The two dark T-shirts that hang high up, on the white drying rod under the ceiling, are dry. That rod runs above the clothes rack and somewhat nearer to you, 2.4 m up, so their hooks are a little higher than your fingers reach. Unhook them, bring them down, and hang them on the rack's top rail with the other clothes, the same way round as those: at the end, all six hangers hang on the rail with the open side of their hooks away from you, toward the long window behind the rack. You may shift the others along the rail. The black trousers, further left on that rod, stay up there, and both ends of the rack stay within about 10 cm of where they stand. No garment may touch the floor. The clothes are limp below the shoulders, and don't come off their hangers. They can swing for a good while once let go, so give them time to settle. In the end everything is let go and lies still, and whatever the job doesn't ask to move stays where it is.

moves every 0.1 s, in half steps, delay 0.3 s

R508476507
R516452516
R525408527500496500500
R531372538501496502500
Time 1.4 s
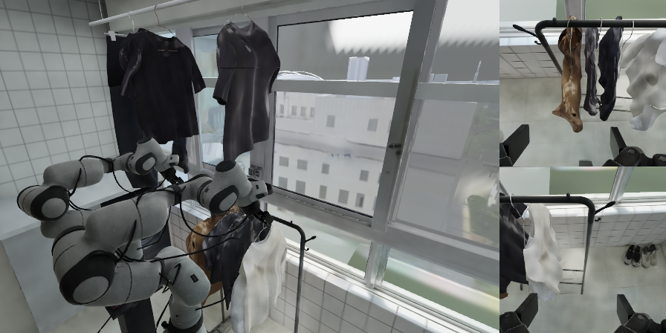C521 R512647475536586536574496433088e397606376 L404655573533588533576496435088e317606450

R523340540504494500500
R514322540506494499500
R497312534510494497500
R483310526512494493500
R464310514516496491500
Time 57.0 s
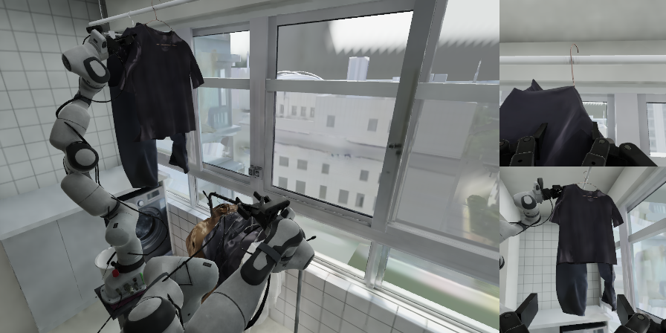C521 R494615481441469574577504563088e452637342 L355456610553463576582498443048e322585503

hold
hold
hold
hold
hold
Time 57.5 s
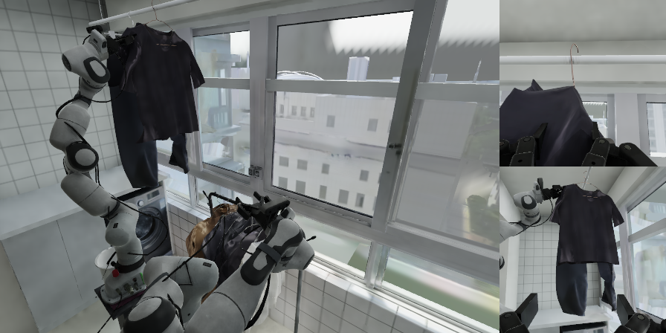C521 R494615481441469574577504563088e452637342 L355456610553463576582498443048e322585503

hold
hold
hold
hold
hold
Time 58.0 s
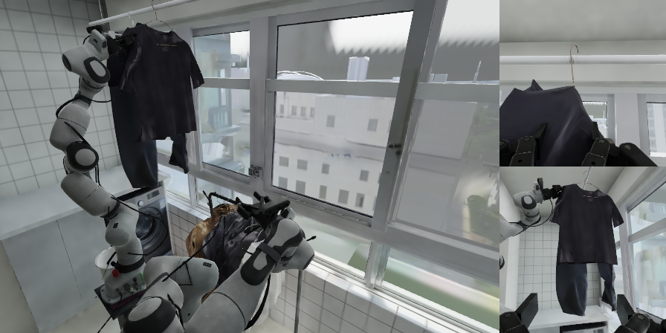C521 R494615481441469574577504563088e452637342 L355456610553463576582498443048e322585503

hold
hold
hold
hold
hold
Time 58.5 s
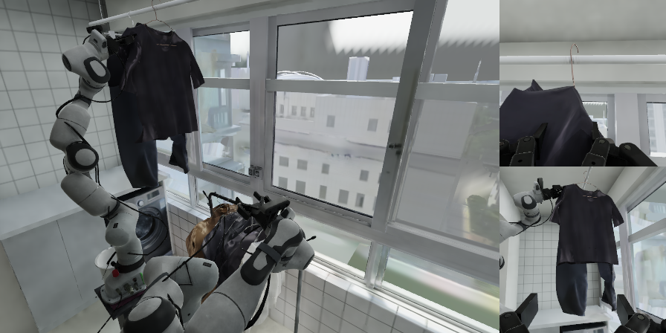C521 R494615481441469574577504563088e452637342 L355456610553463576582498443048e322585503

hold
hold
hold
hold
hold
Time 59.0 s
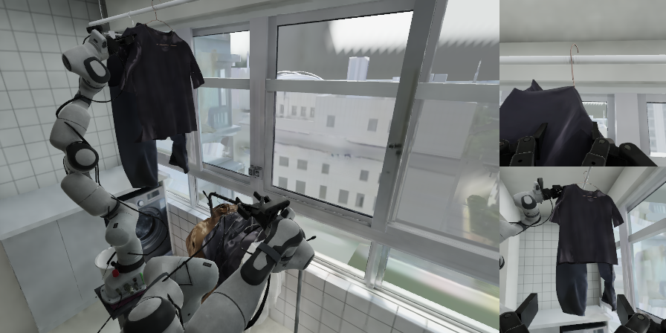C521 R494615481441469574577504563088e452637342 L355456610553463576582498443048e322585503

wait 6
R500500500500500500460 L488494484
R500500500500500500460 L475490468
R500500500500500500460 L463490452
R500500500500500500465 L458496443
R500500500500500500474 L460518442
R500500500500500500483 L462538446496504505490
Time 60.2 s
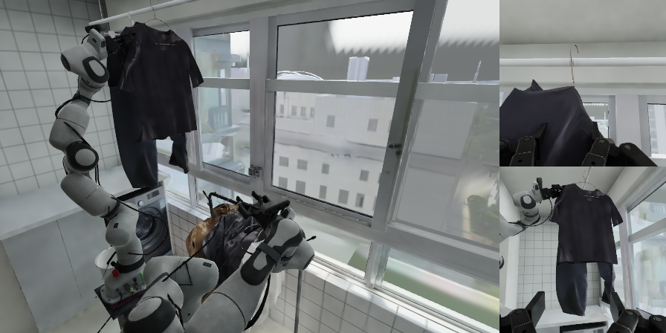C521 R494615481441469574577504563066e452637342 L352454607551462577583498444048e321586501

R499494503498502497493 L473564458496504505490
R499490503494504494500 L487584469496506505490
R496476509482512485500 L499582478496508505490
R494464513471520478500 L509572479499510505490
R493456516461526472500 L518560478500512504490
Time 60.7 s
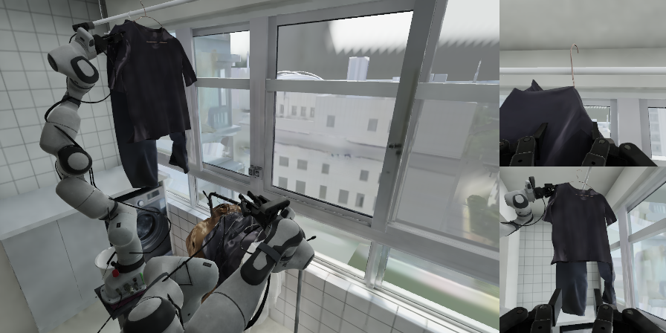C521 R493615481441469575577504563040e451636343 L345455600550461577583498445048e318587496

R491456517454530469500 L522552478503514505490
R494462522451532471500 L528550477503518505490
R498470529449532472500 L532548475505522504490
R499474535447534475500 L539546471505528504490
R501476538446534478500 L544544468507534505490
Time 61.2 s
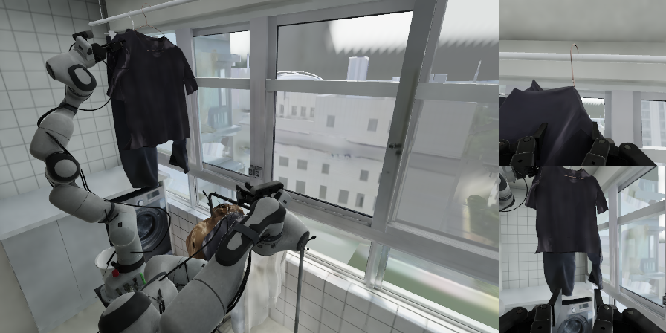C521 R490604483449494586586502551040e440630344 L345465598555464575580496440048e309593490

R502476540445536481500 L552546466507538505490
R502476540446536483500 L557548463507542505490
R504476539446538487500 L562554460507546505490
R504478539447540489500 L567556457507548505490
R504478539448540493500 L573562454507550505490
